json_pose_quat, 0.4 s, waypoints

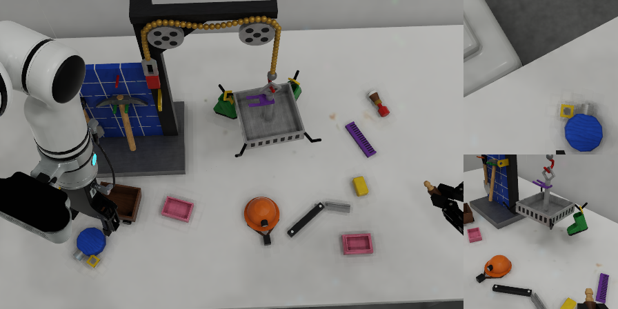R 306 -239 141, 55 59 -59, 73 -68 0, 11. L 327 244 65, -16 8 -98, 46 89 0, 53. Camera 102 53 794, 39 -2 -92, -6 -100 0
{"right": {"position": [0.306, -0.239, 0.141], "rotation": [0.179, -0.817, -0.356, -0.416], "gripper": 0.011}, "left": {"position": [0.327, 0.244, 0.065], "rotation": [0.086, -0.237, -0.967, -0.020], "gripper": 0.053}}

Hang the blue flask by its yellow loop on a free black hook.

{"right": {"gripper": 0.000}, "left": {"position": [0.304, 0.256, 0.016], "rotation": [0.087, -0.237, -0.967, -0.020], "gripper": 0.054}}
